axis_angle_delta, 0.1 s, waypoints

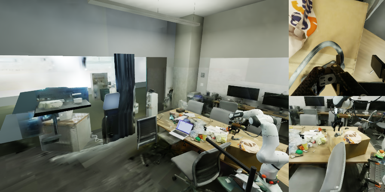R 626 -141 225, -1 15 -99, 52 84 13, 56. Camera -878 1262 1215, 96 -12 -26, -12 -99 0

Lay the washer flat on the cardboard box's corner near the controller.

position: -4.7 2.9 0.9; rotation: -0.32 0.11 0.94 3.9; gripper: 5.6
